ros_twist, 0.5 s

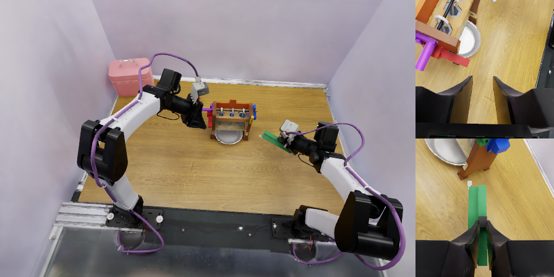R 318 -244 113, 65 62 -44, 76 -49 43, 12. L 331 73 179, 12 -84 -53, -89 -33 31, 34. Camera -171 36 843, 54 2 -84, 6 -100 2

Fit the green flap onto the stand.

right_twist: {linear: {x: -0.088, y: 0.083, z: 0.013}, angular: {x: -0.18, y: -0.16, z: 0.38}}
right_gripper: {position: 0.000}
left_twist: {linear: {x: -0.049, y: -0.082, z: -0.015}, angular: {x: -0.01, y: 0.30, z: -0.35}}
left_gripper: {position: 0.033}
